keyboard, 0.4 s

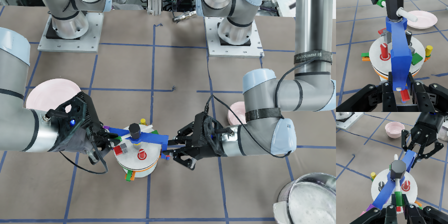R -106 566 244, 57 78 26, 42 0 -91, 14. L 36 650 259, -79 60 12, 16 1 99, 26. Camera 801, 5 86 50, 100 -5 0

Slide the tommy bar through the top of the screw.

R> d3 w1 x13 L> x26
